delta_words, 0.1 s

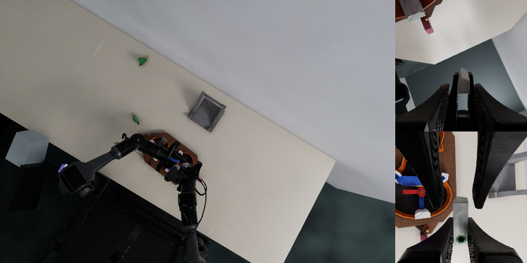R -41 1119 -67, 1 88 48, 57 -40 72, 15. L -80 1108 -46, 80 43 -41, 58 -39 72, 33. Camera 1314, -1 100 8, 100 1 0

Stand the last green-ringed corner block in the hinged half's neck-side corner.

R right 0 close 15 L right 6 down 1 near 2 tipaway 0 close 1
